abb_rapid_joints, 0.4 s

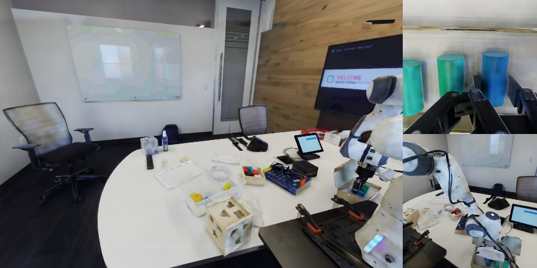R joints -49 57 -6 -103 15 160 -82, 335 -506 34, 1 0 -100, -23 97 0, 36. Camera -149 619 671, 90 -28 -35, -29 -96 2
MoveAbsJ [-49.4,57.1,-6.2,-102.7,15.3,159.7,-81.9], vmax, fine, tool0;
g_MoveTo 36.0;

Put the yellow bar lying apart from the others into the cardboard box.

MoveAbsJ [-49.1,54.9,-6.4,-104.6,15.2,159.4,-81.9], vmax, fine, tool0;
g_MoveTo 44.4;
